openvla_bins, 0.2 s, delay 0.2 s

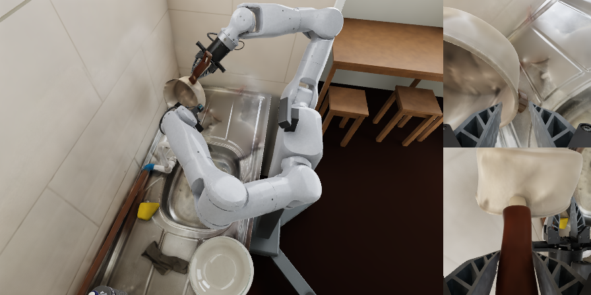R -97 -278 945, -69 65 33, 70 71 8, 31. L -121 -132 1042, 6 -25 97, 67 73 14, 27. Camera 1024, 0 -58 -81

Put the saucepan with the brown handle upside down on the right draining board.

128 128 128 128 128 128 0 128 128 127 128 128 128 81
